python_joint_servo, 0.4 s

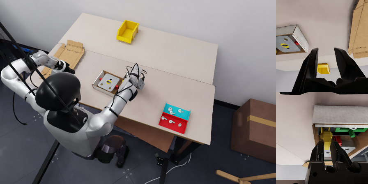R joints -102 -32 133 49 -96 1 -61, 362 -64 59, 2 49 -87, -100 6 1, 12. L joints -125 98 -115 -12 60 -57 -11, 270 224 134, 40 -10 -91, 24 97 -1, 31. Camera -145 -360 937, 46 19 -86, 38 -92 0
right.servo_j([-1.781, -0.558, 2.320, 0.855, -1.672, 0.019, -1.057])
right.gripper.move(0.012)
left.servo_j([-2.190, 1.709, -2.015, -0.218, 1.041, -0.994, -0.200])
left.gripper.move(0.031)

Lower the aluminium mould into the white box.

right.servo_j([-1.752, -0.544, 2.321, 0.876, -1.673, 0.031, -1.047])
right.gripper.move(0.000)
left.gripper.move(0.032)
